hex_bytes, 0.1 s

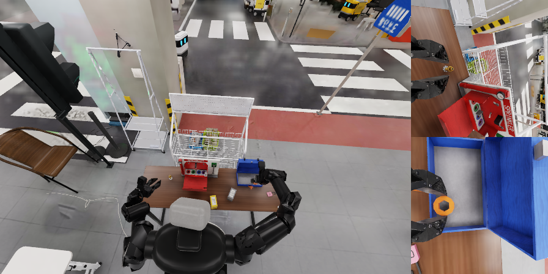R 440 1274 523, 2 97 25, 100 0 -8, 41. L -335 1111 466, 34 57 74, 91 0 -42, 26. Camera 1357, 1 79 62, 100 -1 0

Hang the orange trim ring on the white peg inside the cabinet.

8128017E8800800800FFF800800800800800800BC7
